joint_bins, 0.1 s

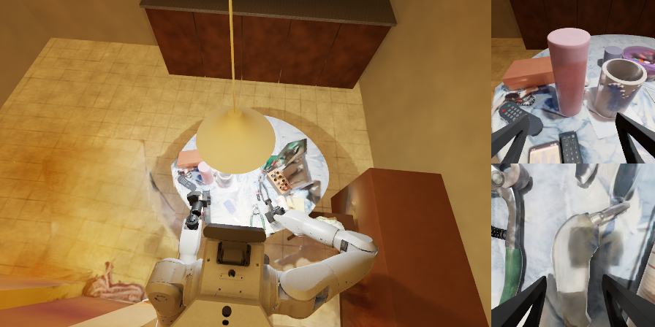R joints -44 -58 93 109 -85 -39 -32, 393 -197 25, 20 12 -97, 56 -83 1, 57. L joints -30 3 3 -125 4 26 1, 455 246 211, 94 -1 -34, -1 -100 0, 89. Camera 59 -26 1480, 43 2 -90, 8 -100 2

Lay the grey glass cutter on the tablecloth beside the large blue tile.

128 129 128 127 129 129 128 163 128 128 128 128 128 128 128 253
